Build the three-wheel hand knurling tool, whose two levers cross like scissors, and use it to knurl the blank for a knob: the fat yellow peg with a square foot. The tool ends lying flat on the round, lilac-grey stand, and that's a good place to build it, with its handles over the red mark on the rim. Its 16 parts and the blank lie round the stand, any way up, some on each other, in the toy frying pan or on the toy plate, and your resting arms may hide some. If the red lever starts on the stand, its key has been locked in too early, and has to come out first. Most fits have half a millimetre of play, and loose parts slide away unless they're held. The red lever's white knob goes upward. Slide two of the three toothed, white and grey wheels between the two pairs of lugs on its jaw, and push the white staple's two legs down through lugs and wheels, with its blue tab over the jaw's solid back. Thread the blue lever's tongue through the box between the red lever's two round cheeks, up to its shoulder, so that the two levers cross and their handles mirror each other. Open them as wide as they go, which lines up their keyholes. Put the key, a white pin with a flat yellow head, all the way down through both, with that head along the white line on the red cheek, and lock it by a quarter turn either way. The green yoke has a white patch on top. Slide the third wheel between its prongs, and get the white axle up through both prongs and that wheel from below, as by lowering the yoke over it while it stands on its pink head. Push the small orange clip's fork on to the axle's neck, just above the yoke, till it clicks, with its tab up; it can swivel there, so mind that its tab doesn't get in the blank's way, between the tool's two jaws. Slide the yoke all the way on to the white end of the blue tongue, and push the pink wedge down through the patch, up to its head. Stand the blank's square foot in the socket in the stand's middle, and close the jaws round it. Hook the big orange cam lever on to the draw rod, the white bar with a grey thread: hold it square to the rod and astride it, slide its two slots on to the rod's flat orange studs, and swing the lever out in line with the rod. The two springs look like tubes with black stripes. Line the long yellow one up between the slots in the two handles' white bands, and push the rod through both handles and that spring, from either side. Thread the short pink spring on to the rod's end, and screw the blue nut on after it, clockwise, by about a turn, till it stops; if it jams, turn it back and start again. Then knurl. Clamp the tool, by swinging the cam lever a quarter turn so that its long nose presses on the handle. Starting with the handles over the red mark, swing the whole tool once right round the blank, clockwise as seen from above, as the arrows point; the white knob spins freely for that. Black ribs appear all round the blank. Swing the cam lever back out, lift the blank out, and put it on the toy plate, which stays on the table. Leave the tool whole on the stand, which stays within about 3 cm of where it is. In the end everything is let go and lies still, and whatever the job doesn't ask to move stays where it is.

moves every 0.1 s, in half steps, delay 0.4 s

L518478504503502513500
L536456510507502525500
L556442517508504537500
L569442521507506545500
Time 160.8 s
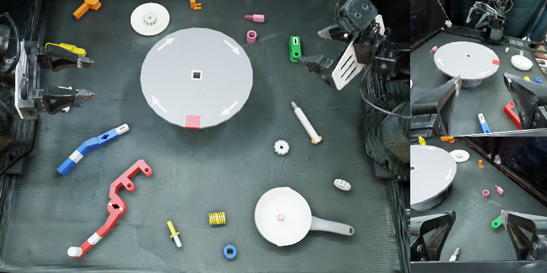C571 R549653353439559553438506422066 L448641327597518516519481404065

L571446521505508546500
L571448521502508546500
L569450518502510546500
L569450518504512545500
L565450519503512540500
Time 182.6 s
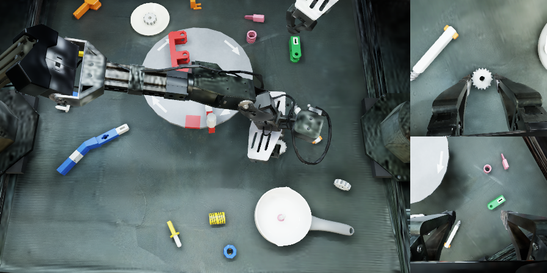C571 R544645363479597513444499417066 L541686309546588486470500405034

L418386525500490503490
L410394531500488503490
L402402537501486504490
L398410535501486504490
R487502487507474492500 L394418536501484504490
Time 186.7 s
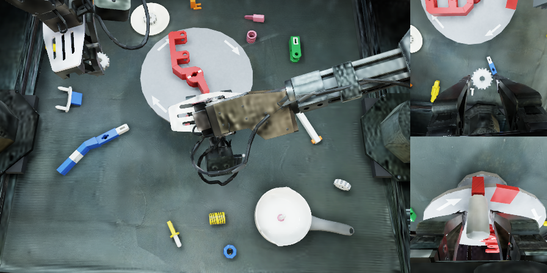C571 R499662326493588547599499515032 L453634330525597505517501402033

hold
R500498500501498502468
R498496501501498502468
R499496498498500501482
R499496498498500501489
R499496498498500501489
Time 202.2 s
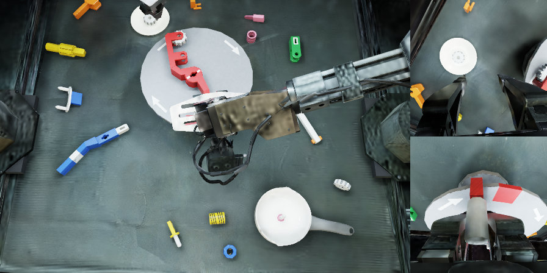C571 R500662327493588547599499515012 L466667386512598513565502424049

L499526518492496506500
L503506510
L506494508
L506492505
L504494505
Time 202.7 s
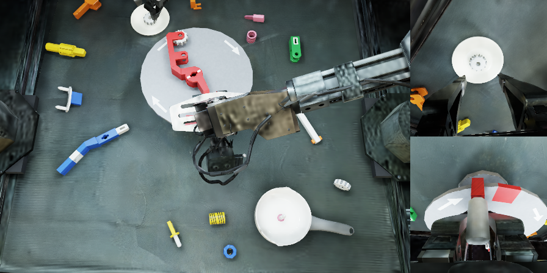C571 R499662327493588547599499515012 L462682395497600502571503430049

L504490505
L502492503
L502494503
L501496502
L501496502
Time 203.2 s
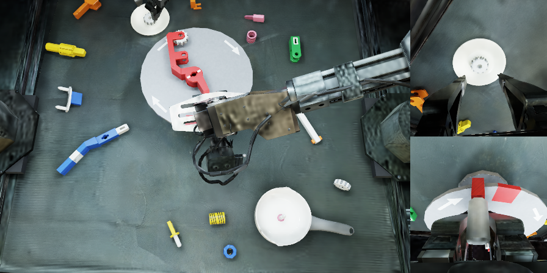C571 R499662327493588547599500515012 L462682396497600501571503430049

L501496502
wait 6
L498514501
L498530504499500498500
L496542501
L492550496
L490552493
L491550492
L491540492
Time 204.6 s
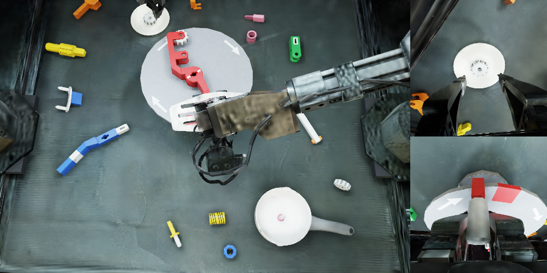C571 R499662327493588547599499515012 L463682397500600503571502430049

L491528492
L491520492
L490520493
L490520493
L490520493
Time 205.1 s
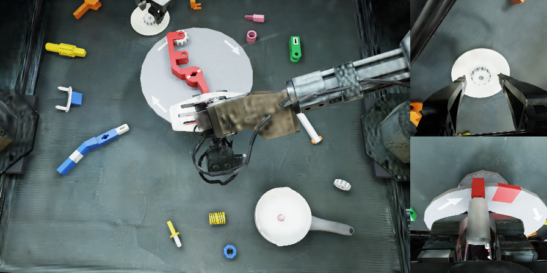C571 R499662327493588547599499515012 L463688397500600503571502430049

L494514492
L496508498
L498504497
hold
hold
hold
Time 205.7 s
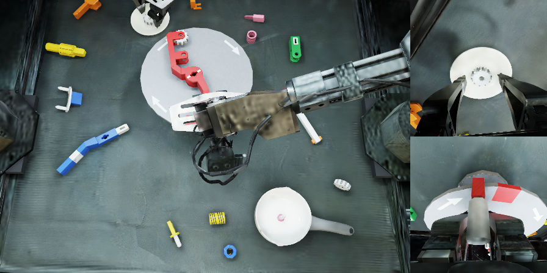C571 R499662327493588547599499515012 L462690397499600501571502430049

L502500499499500498460
L500500500499500498460
L500498503500500500465
L501498502500500500467
L500500503500500500467
L500500500500500500467
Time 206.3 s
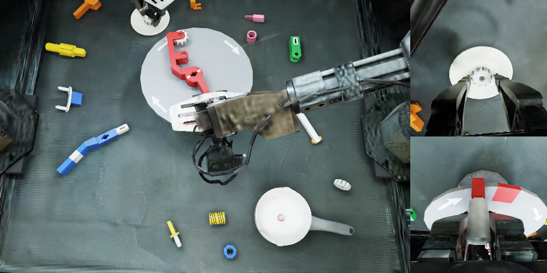C571 R499662327493588547599499515012 L462690396499600500571501430034

L500500503
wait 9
L500482500
L500462500
L504438499503502498490
L513420497507504492490
L535394483510512487490
L553376467513518485490
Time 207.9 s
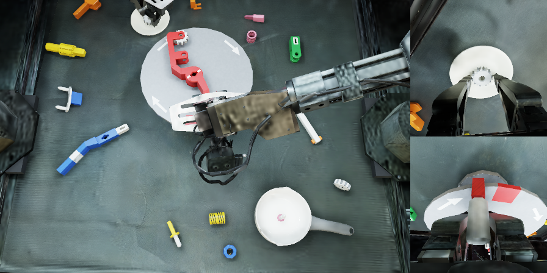C571 R499662327493588547599499515012 L461690396498600499572501430034

L575374443514526482490
L590378426512532483490
L596390414511536484490
L598396410509536486490
L600408403507536487490
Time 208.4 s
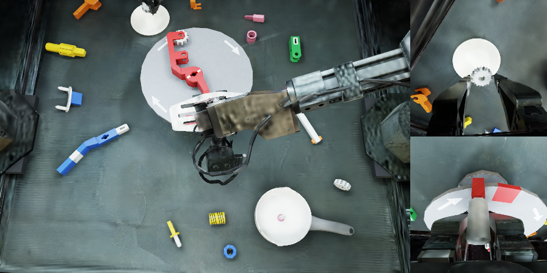C571 R499662327493588547599499515012 L466672393503600504566501425034

L598414397507538490490
L596434391505538494490
L590454388502538496490
L565490397498534504490
L544512406496530511490
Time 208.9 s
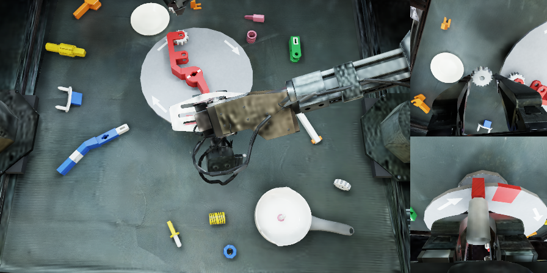C571 R499662327493588547599499515012 L486653375513599508544502410034

L519532430495520514490
L502536450495512516490
L491534469495506514490
L487528477496506511490
L485522481498504507490
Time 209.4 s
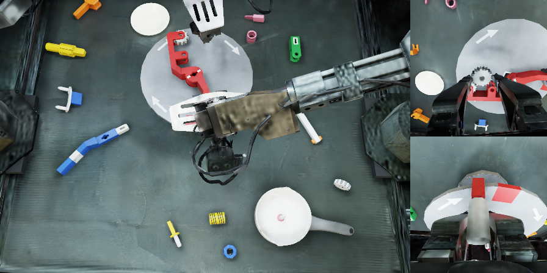C571 R499662327493588547599499515012 L498652356509600504522502403034

L484522482499504506490
L485518481
L487510483
L492498483
L498486484
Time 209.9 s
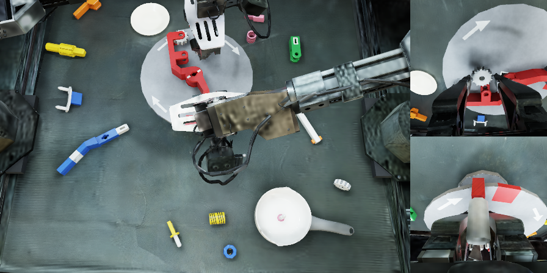C571 R499662327493588547599499515012 L495660353500600501520501402034

L501484484
L499486486
L499484486
L501488489
L502490493
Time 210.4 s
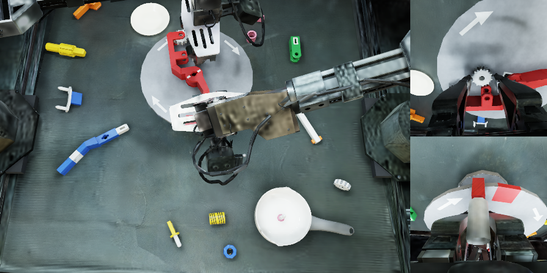C571 R499662327493588547599499515012 L494663353499600501520502402033

L500496497
hold
hold
hold
hold
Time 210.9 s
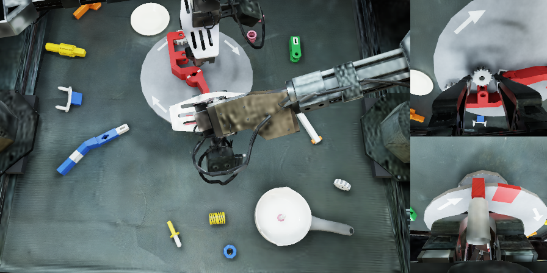C571 R499662327493588547599499515012 L494662351500600502519502402033

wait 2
L496500498498500501490
L490500497498500504490
L488502497498498507490
L486500498498500507490
L490502497
L496500498
L496502501
L496502498
